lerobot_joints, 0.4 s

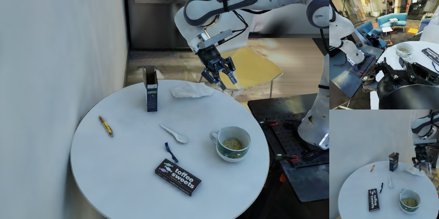R joints -15 16 -15 -102 34 66 34, 431 -62 179, -41 76 -50, 90 43 -10, 51. Camera 847 787 922, -14 -71 -69, -98 18 1
{"j1.pos": -14.9, "j2.pos": 16.4, "j3.pos": -14.6, "j4.pos": -102.0, "j5.pos": 33.7, "j6.pos": 66.2, "j7.pos": 34.4, "grip.pos": 58}

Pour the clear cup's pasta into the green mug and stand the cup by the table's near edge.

{"j1.pos": -15.0, "j2.pos": 8.7, "j3.pos": -17.0, "j4.pos": -116.0, "j5.pos": 30.0, "j6.pos": 84.3, "j7.pos": 30.0, "grip.pos": 58}
